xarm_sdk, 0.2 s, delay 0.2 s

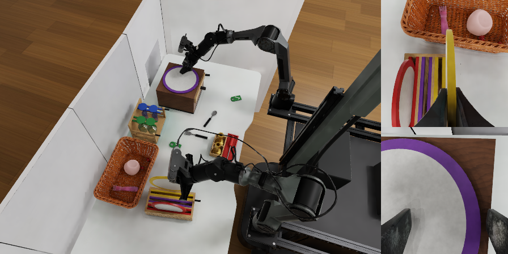R 517 -318 151, 55 22 -81, 14 -97 -18, 68. L 357 285 216, 64 9 -77, 17 -98 3, 6. Camera 206 568 1107, 15 -50 -85, -96 -29 0
right.set_servo_cartesian([516.6, -317.9, 150.9, -167.6, -34.3, 0.9])
right.set_gripper_position(576)
left.set_servo_cartesian([357.5, 284.9, 216.1, 177.7, -39.9, 11.2])
left.set_gripper_position(50)

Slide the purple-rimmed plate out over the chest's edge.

right.set_gripper_position(573)
left.set_servo_cartesian([352.9, 293.1, 213.0, 179.7, -39.8, 10.2])
left.set_gripper_position(4)
